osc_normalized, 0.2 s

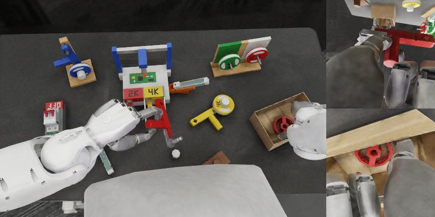R 412 -369 45, -11 -13 -99, -81 58 1, 83, tips -52 -46 202, -50 -144 200, -16 -72 106, 1 -77 95, 21 -84 84. L 372 43 197, 22 -69 -69, 79 -28 54, 17, tips -42 82 195, -41 109 195, -17 71 106, 1 78 96, 18 81 87. Camera 158 26 840, 37 0 -93, -1 -100 0

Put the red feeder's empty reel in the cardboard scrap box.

[0.007, 0.000, 0.152, -0.002, -0.006, 0.004, -0.80, 0.000, 0.000, 0.000, 0.000, 0.000, 0.000, 0.000, 0.000, 0.000, 0.000, 0.000, 0.000, 0.000, 0.000, 0.000, 0.000, 0.000, 0.000, 0.000, 0.000, 0.000, 1.00, 0.000, 0.000, 0.000, 0.000, 0.000, 0.000, 0.000, 0.000, 0.000, 0.000, 0.000, 0.000, 0.000, 0.000, 0.000]
